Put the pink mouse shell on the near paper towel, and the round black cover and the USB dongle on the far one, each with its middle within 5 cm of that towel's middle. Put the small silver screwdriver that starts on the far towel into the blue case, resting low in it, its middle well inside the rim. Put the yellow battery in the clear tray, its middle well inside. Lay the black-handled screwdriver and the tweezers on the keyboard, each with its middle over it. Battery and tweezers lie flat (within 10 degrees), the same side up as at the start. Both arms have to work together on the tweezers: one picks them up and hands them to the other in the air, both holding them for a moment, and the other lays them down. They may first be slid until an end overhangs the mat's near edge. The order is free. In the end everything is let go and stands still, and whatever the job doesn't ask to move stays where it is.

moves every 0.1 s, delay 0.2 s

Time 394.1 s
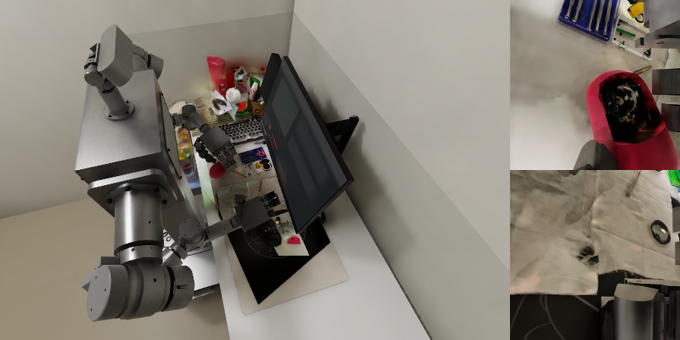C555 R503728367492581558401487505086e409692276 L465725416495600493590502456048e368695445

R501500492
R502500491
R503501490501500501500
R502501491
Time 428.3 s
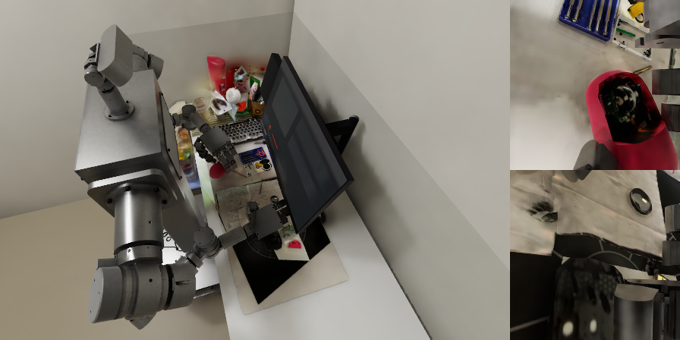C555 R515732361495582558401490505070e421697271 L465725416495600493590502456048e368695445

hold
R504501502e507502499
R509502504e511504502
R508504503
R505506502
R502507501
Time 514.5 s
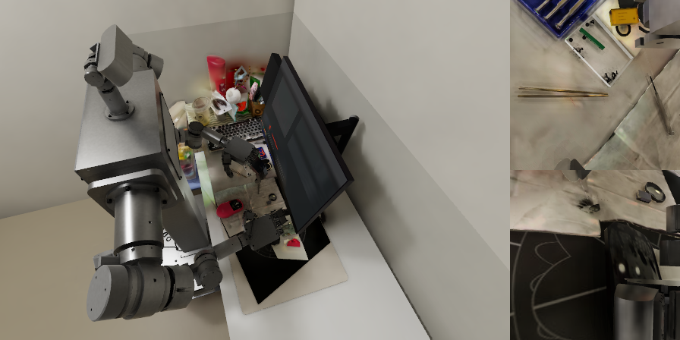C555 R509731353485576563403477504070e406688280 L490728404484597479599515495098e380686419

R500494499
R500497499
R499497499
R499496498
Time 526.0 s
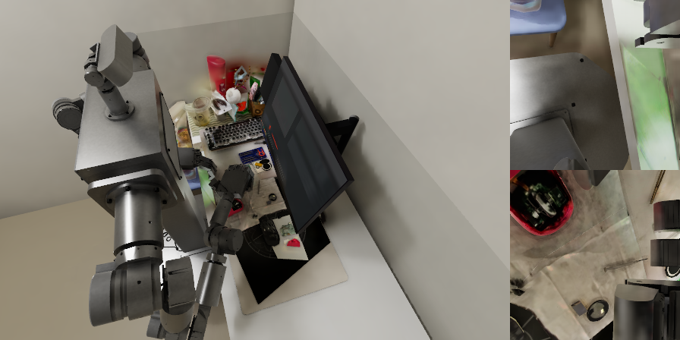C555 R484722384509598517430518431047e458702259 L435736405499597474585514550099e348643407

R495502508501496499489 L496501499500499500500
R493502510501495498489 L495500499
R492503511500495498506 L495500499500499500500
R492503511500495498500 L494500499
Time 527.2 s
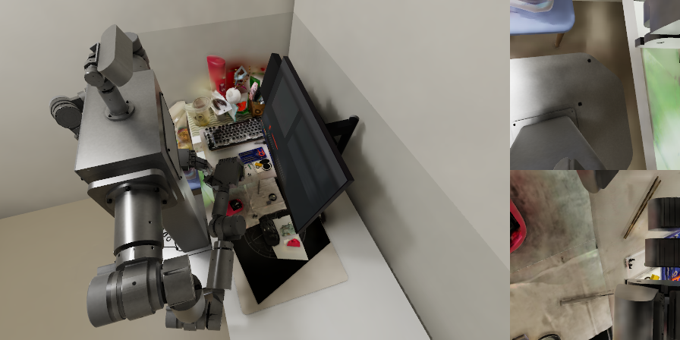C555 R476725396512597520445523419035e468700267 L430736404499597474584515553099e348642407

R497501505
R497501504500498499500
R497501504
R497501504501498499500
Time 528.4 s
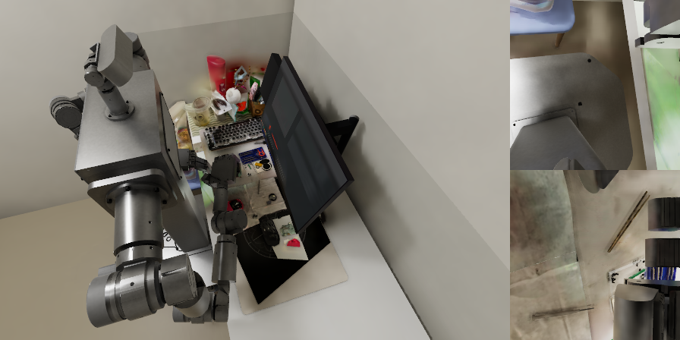C555 R473726401512597522453525416035e473699271 L430736404499597474584515553099e348641407

R499501502
R499500502500499499500
R498500502
R499500502
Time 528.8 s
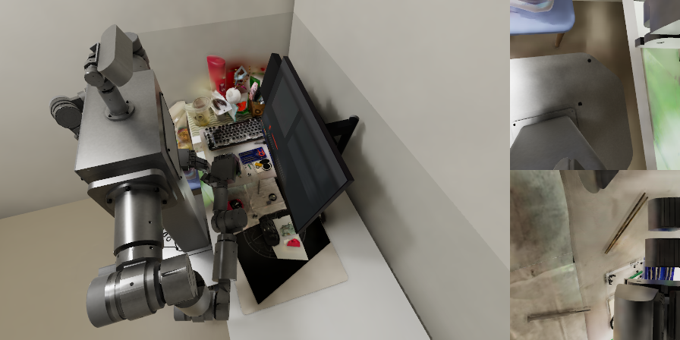C555 R472727402513597522454525415035e473699272 L430736404499597474584515553099e348641407

R499501502500499500500
R499501502
R499500502500499499500
hold
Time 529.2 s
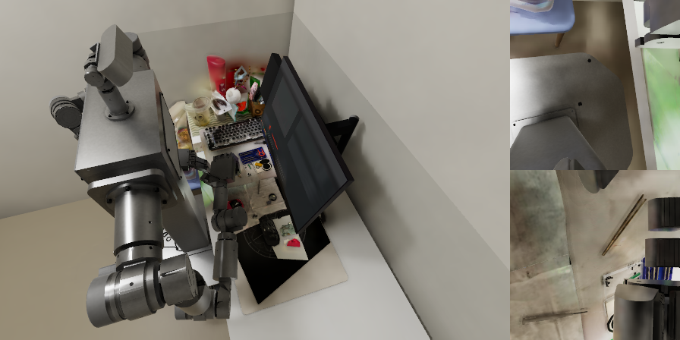C555 R471727402513597522455525415035e474699273 L430736404499597474584515553099e348641407

hold
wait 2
R503498495 L500498500
R506497490500501500500 L501497501
R507497488 L501497501
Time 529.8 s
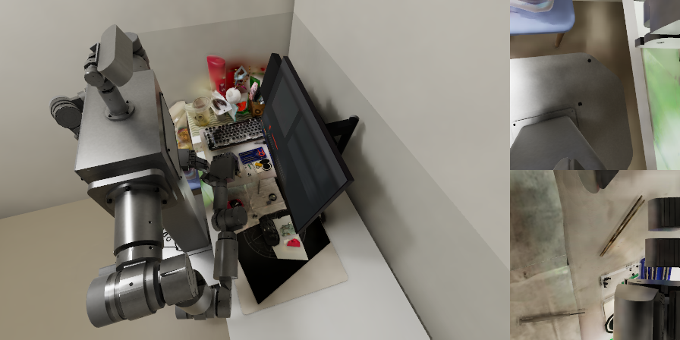C555 R471727403513597522456526414035e474699273 L429736404499597474584515553099e348641407

R507496488500502500500 L501496500
R508496488 L501496500
R507496489500502501500 L501496500
R507496489 L501496500
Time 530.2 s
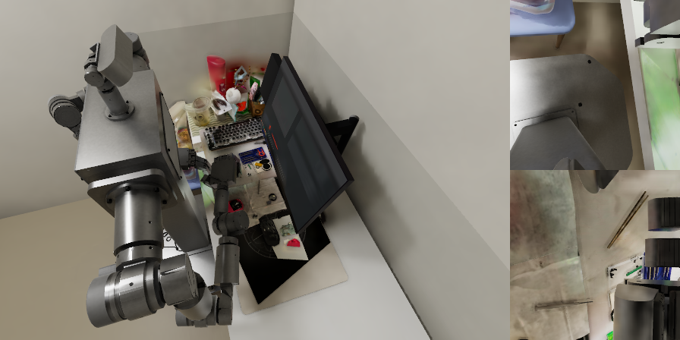C555 R473724398513596523454527415035e475698269 L430735404499597474584515553099e347640407

R504498492 L500497500
R505498492500501499500 L503499502500502500500
R507497490500502500500 L507500503500503500500
R507497488 L508500504500504500500
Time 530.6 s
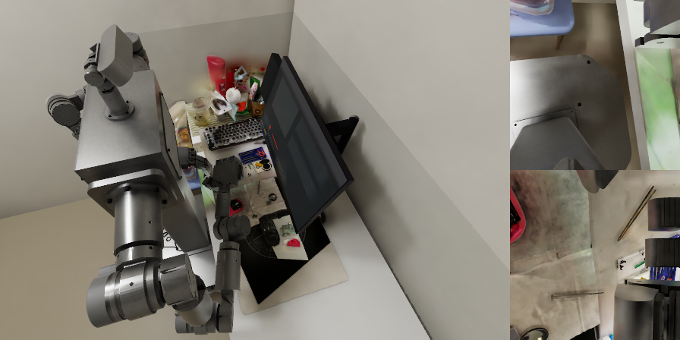C555 R476723394513596523453526416035e476698264 L430733404499597474584515552099e347639407

R507496488500502500500 L508500504500504500500
R507496488 L508500504500503500500
R507497488500502500500 L508499504500503500500
R507496488 L508499504500504500500
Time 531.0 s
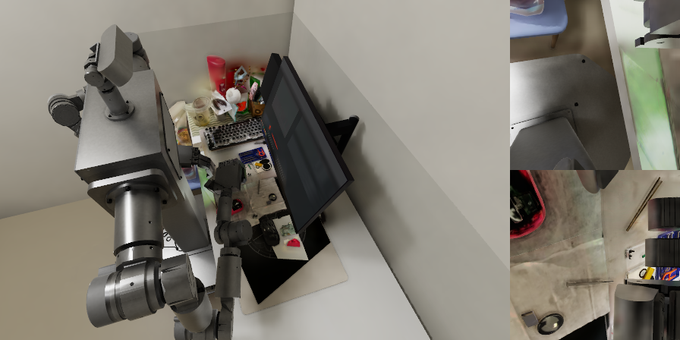C555 R479721389514596523451526417035e476697260 L433733406497596474586516548099e346641409

R505497492 L506500502
R502499498 L507500503500503500500
L511500505500505500500
L513500507501505500500
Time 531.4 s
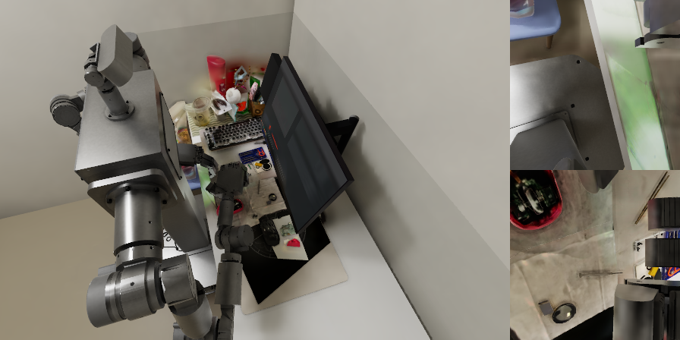C555 R481720386514596522449526418035e476696256 L437733407496596474588516544099e344643410

L512500506501505500500
L511500505500505500500
L510500505500504500500
L509500505501504500500
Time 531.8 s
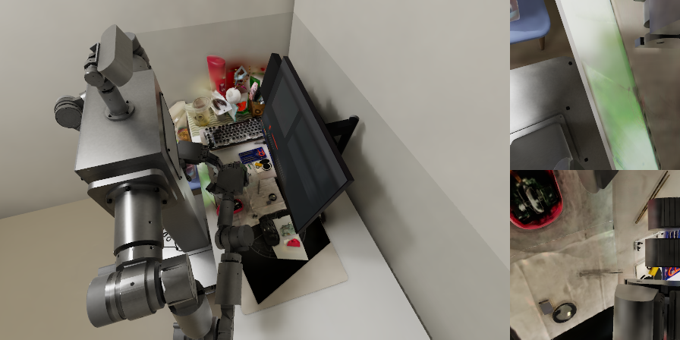C555 R481720386514596522449526418035e476696256 L441733409494596474591516538099e343647413

L508500504501504500500
L507500504500503500500
L507500503500503499500
L507500503
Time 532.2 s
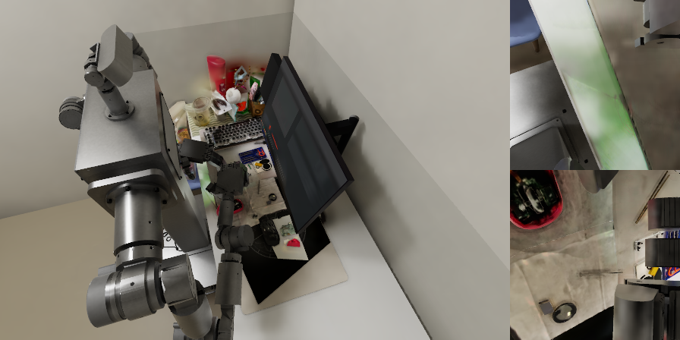C555 R481720386514596522449526418035e476696256 L445733411493596474593516533099e341652417

L506500503500502500500
L505500503500503500500
L504500502
L504501502
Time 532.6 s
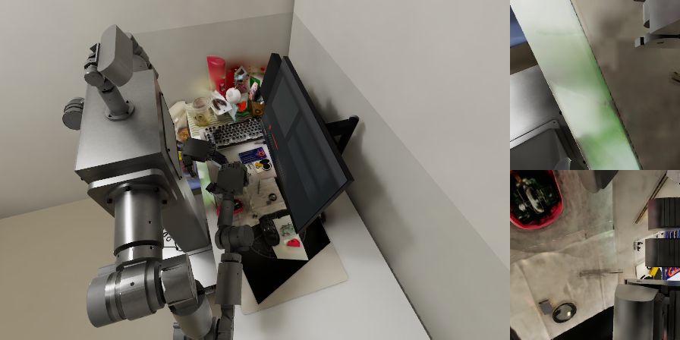C555 R481720386514596522449526418035e476696256 L448733412492596474594516529099e341657421

L503502502500501500500
L502502501
L502502501500501500500
L502502501500501500500
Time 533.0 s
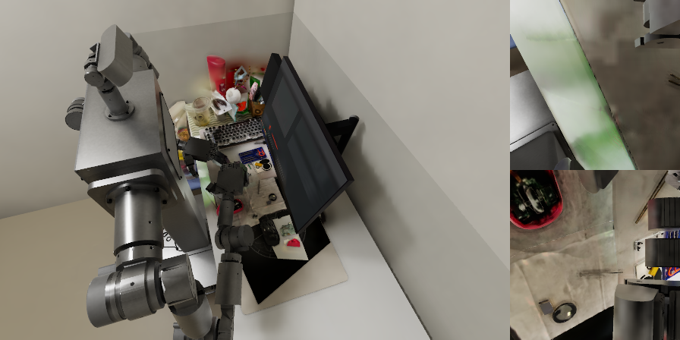C555 R481720386514596522449526418035e476696256 L449733413492596475595515527099e341660423

L502502501
L502502501500501500500
L502502501
L502502501
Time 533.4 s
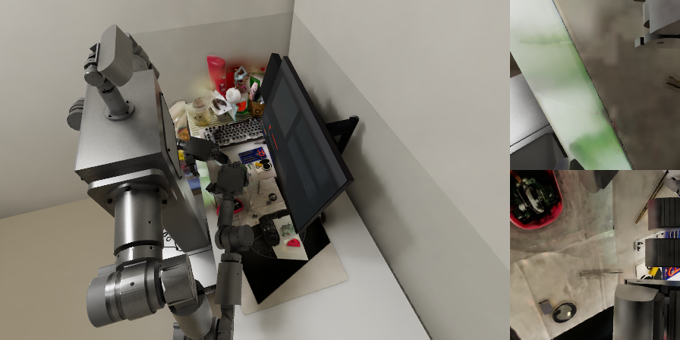C555 R481720386514596522449526418035e476696256 L450734413492596475595515526099e341661424

hold
L500501500
L500502500
L500502500
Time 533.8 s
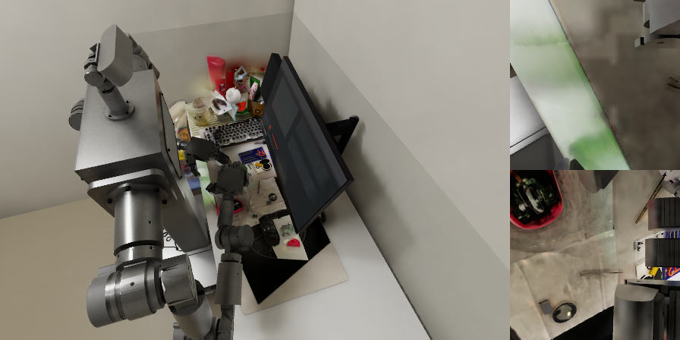C555 R481720386514596522449526418035e476696256 L451735414492596475596515526099e341663425

L500502500
L500503500
L500503500
hold
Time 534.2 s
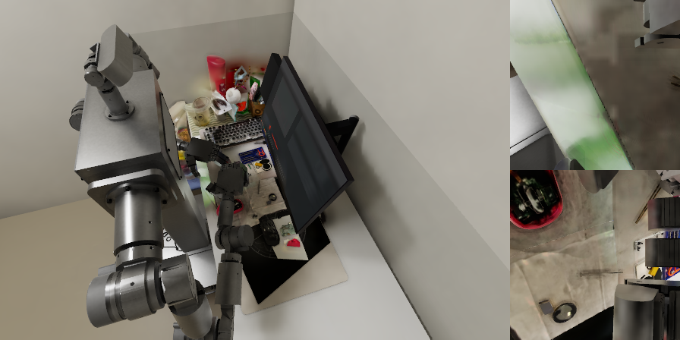C555 R481720386514596522449526418035e476696256 L451736413491596475596515525099e342663425

hold
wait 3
L494501498500498500500
L489500495500496500500
L487499493500495500500
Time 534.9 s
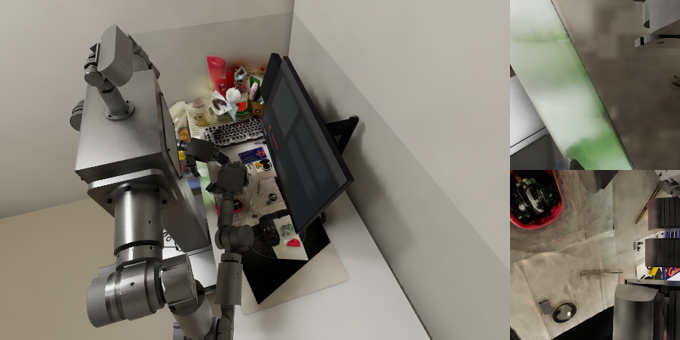C555 R481720386514596522449526418035e476696256 L451736413492596475596515525099e342663425

L487500493500495501500
L487500494499495501500
L491500496499496500500
L491500495500496500500
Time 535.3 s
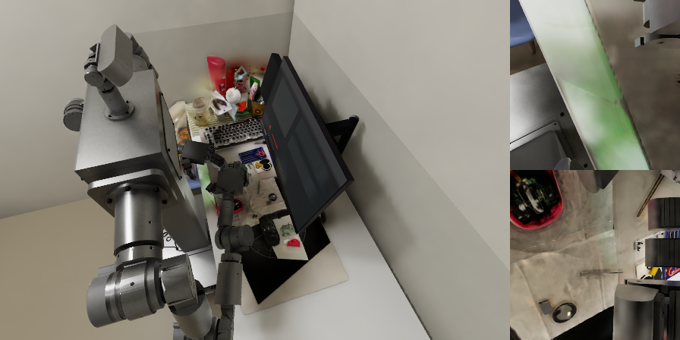C555 R481720386514596522449526418035e476696256 L446736411494597475594514532100e343656418

L489500494500495500500
L487499494499495500500
L487500494499495500500
L488500494500495500500
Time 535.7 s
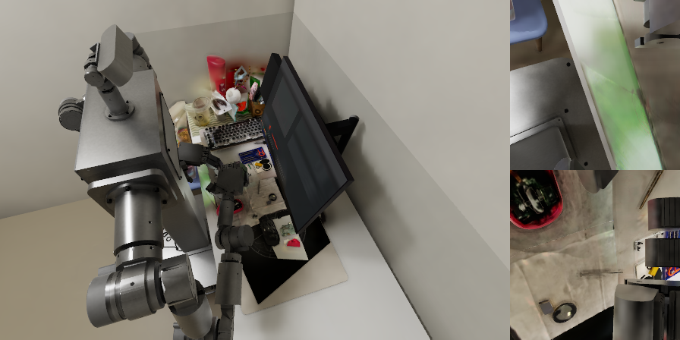C555 R481720386514596522449526418035e476696256 L441736409495597475591514538099e344650414

L491499495500496500500
L492499496499496500500
L492500496499496500500
L492500496500497500500
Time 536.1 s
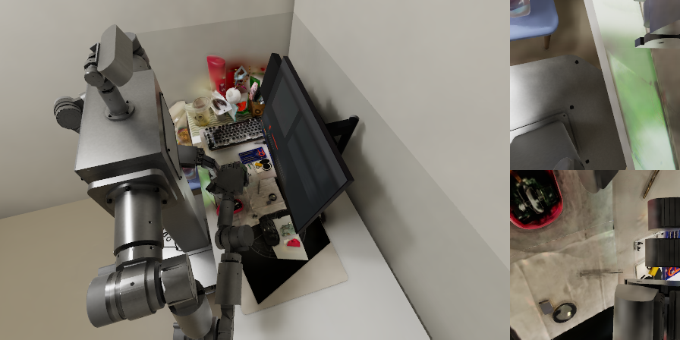C555 R481720386514596522449526418035e476696256 L437736407497597475589514544099e345646411

L493500496500497500500
L493500497500497500500
L494500497500497500500
L495500497
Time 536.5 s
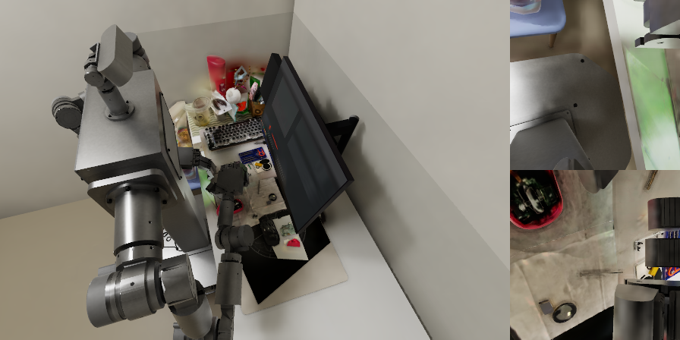C555 R481720386514596522449526418035e476696256 L434736406498597474586515548099e346644409

L495499498500498500500
L495499498
L496500498499498500500
L497500498
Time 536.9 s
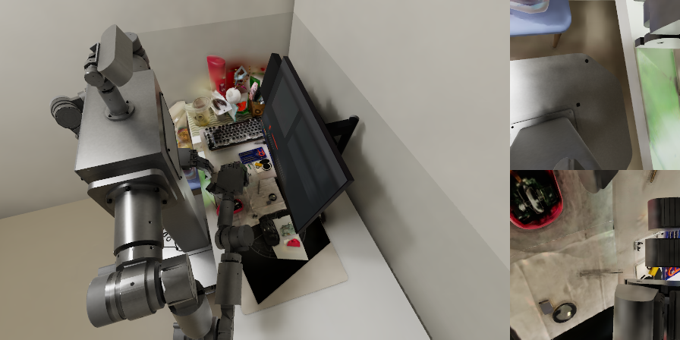C555 R481720386514596522449526418035e476696256 L431736405499597474585515551099e347642408

L497500499500498500500
hold
hold
L500494500
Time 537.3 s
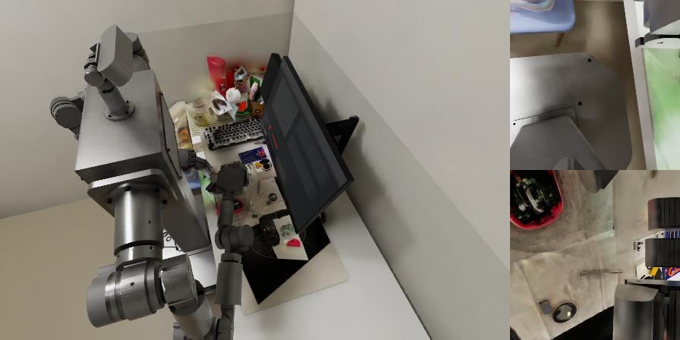C555 R481720386514596522449526418035e476696256 L429736404500596474583515553099e348641407

L500488500
L500491500
L500497500
hold
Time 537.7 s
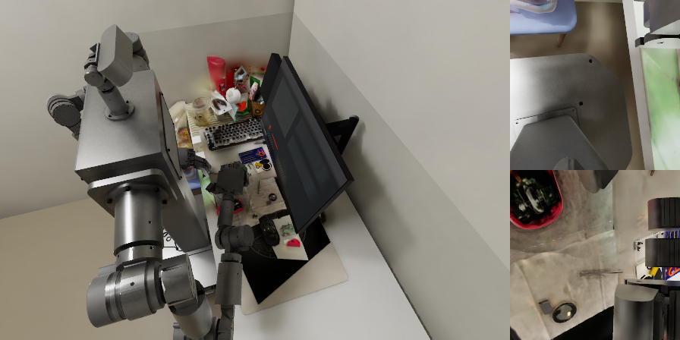C555 R481720386514596522449526418035e476696256 L429734404499596474583515554099e347639407

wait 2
L506500501
L512501503
L513502504
L509501503
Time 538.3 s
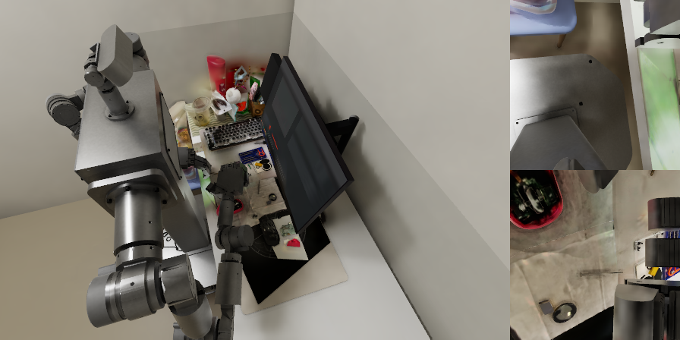C555 R481720386514596522449526418035e476696256 L429734404498597474583516554099e347638407

L503505501
L500509500
L500507500
L497502499
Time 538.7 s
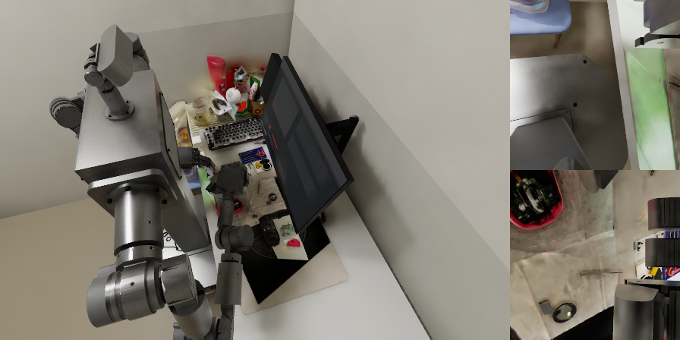C555 R481720386514596522449526418035e476696256 L433734405499597474583515553099e349641406

L493500499
L492500499
L492501498
L493501498
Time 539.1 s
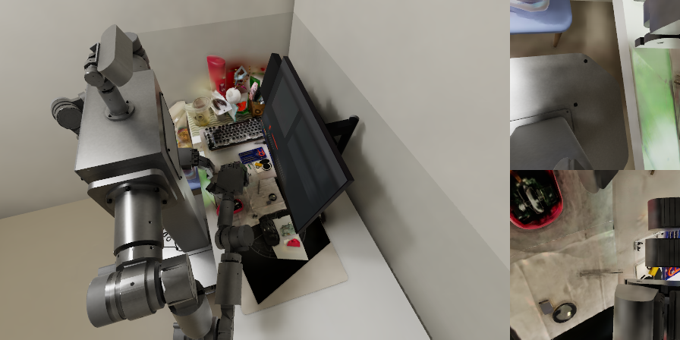C555 R481720386514596522449526418035e476696256 L432736405500596474583515554099e349642406

L494500499
L495500499
L495500499
L497500500
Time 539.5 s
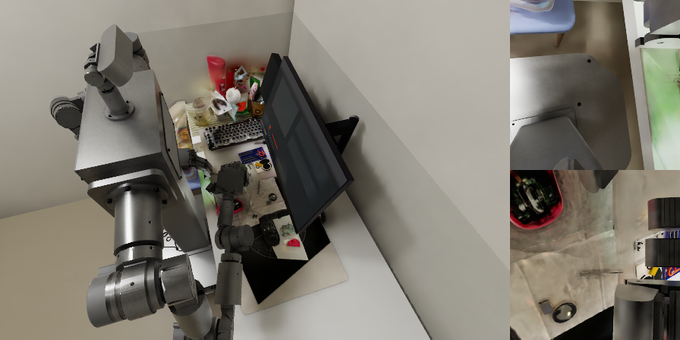C555 R481720386514596522449526418035e476696256 L430736404500596474583515554099e348641407

hold
L500496500
L500492500
L497492501
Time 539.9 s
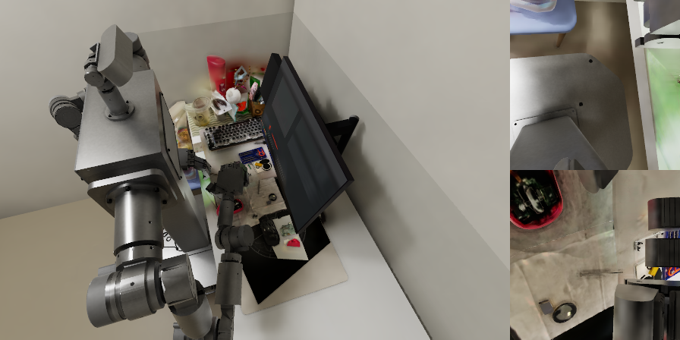C555 R481720386514596522449526418035e476696256 L429736404500597474583515554099e348641407

L494492502
L495496501
hold
hold
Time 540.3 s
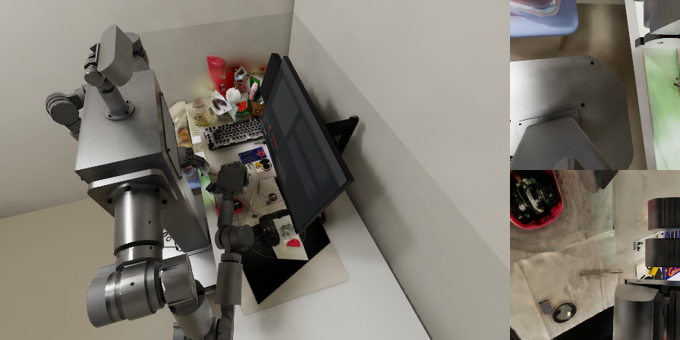C555 R481720386514596522449526418035e476696256 L427733405499597474583515554099e346638407

hold
R497501505502499501500 L501502501
R494502510504497502500 L502505500
R493502511505495503500 L502505500
R492502512505495503500 L502505500
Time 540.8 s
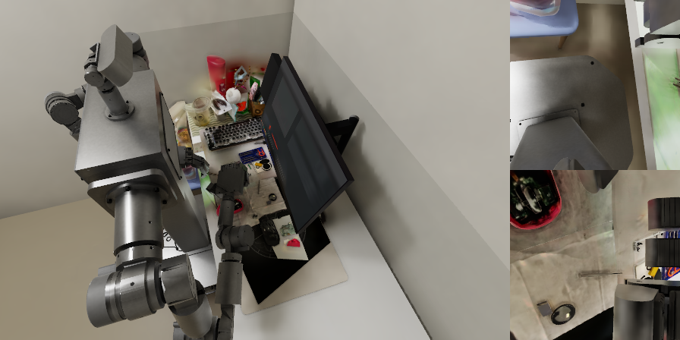C555 R480721387513596524450527418035e476696257 L427733405499597474583515554099e346638407

R495501508503497501500 L501504500
R496502508502497500500 L501502500
R495504511501497500500 L500502500
R494504512500497500500
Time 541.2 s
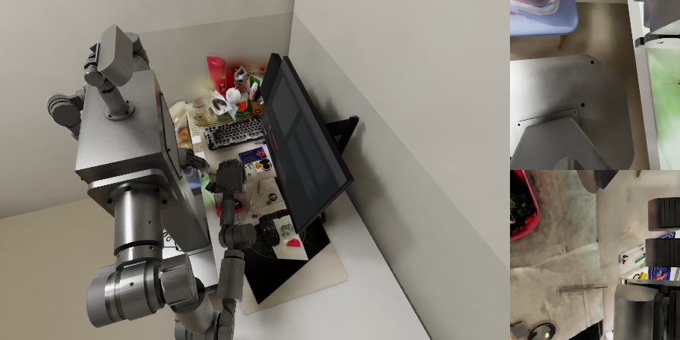C555 R478722391509595530454530416035e477697260 L427735405499597474583515553099e347640407

R494504512500496500500 L500501500
R494504512501496500500 L500501500
R494503511501497500500e497502511 L500502500
R494503511499497500500e498501511
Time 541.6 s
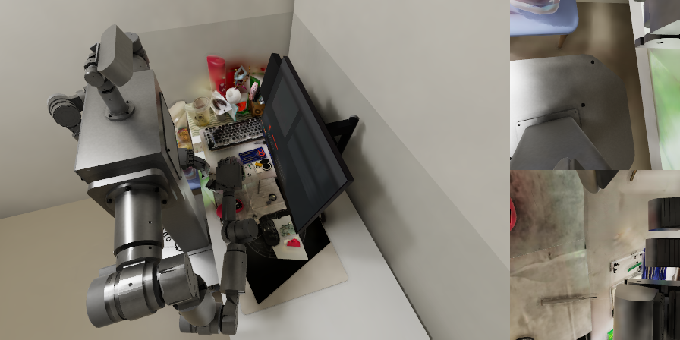C555 R476724396507595531458531415035e479697265 L427736405499597474583515553099e347640407

R496505511499497497500 L500501500
R497505511499497497500 L500502500
R495504510498497499500
R495504509498498499500
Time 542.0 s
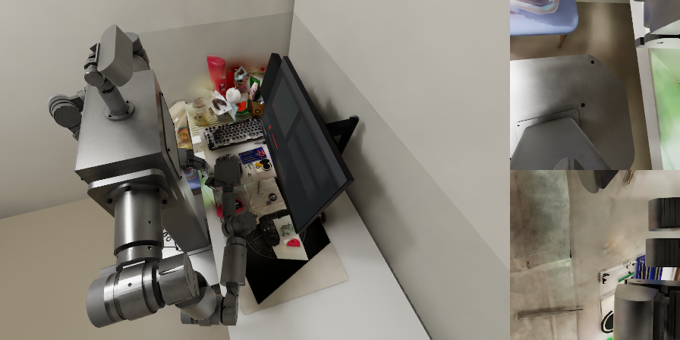C555 R473726400506595530462530413035e479697270 L427736405499597474583515553099e347641407

R496504508499498499500 L500502500
R497502507
R498502506499498499500
R497503506
